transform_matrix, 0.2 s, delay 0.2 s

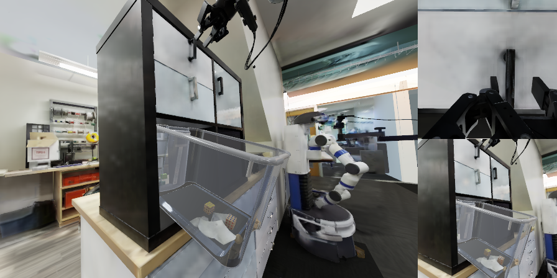R 731 21 648, 88 -2 -47, 3 100 1, 46. Camera 442 428 243, 57 -82 4, -82 -57 -6
matrix: -0.467 0.025 0.884 0.731 0.017 1.000 -0.020 0.021 -0.884 0.006 -0.467 0.648; gripper: 0.046

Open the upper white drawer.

matrix: -0.470 0.022 0.882 0.743 0.012 1.000 -0.019 0.021 -0.882 0.001 -0.470 0.641; gripper: 0.045
